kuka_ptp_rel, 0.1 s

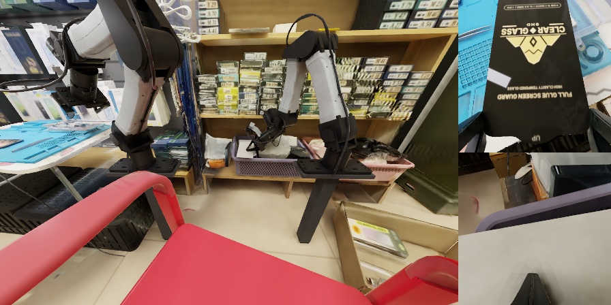R joints 24 123 35 32 -36 -38, 277 -66 306, 17 72 -67, 96 -27 -5, 0. L joints 63 48 36 -34 -2 0, 114 537 539, 29 64 -71, 90 -43 -3, 75. Camera -393 12 669, 87 3 -50, 3 -100 -1

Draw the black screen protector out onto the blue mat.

L: PTP_REL {A1 1.50, A2 4.11, A3 -1.97, A4 6.43, A5 -2.31, A6 -1.70}
L: GRIP(69.8)
